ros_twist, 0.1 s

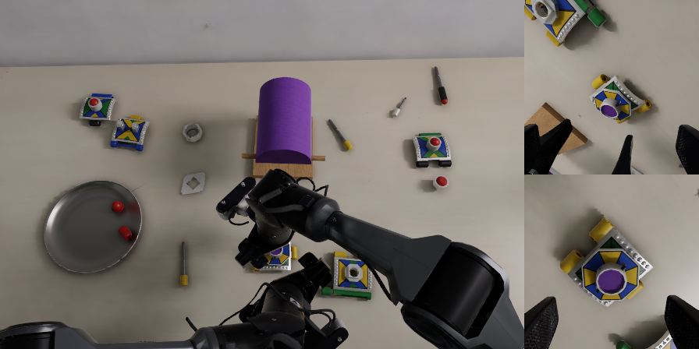R 242 -1 93, 1 -1 -100, 70 -72 1, 80. L 152 -22 141, 48 -8 -87, -57 73 -38, 100. Camera 10 -1 872, 43 3 -90, 1 -100 -3

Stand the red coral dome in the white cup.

right_twist: {linear: {x: 0.018, y: -0.025, z: 0.007}, angular: {x: 0.02, y: -0.02, z: -0.05}}
right_gripper: {position: 0.082}
left_twist: {linear: {x: 0.000, y: 0.000, z: 0.000}, angular: {x: 0.00, y: 0.00, z: 0.00}}
left_gripper: {position: 0.100}
